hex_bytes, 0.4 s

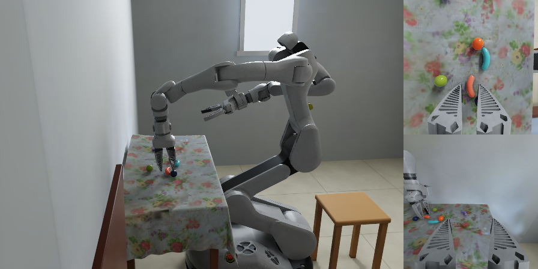R 15 639 2056, -93 36 -10, -11 -1 99, 119. L -163 785 1703, 7 100 5, 99 -8 8, 47. Camera 811, 0 34 94, 100 0 0

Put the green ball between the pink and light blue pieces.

80080080080080080002684574B6428AB7EB8DB98C
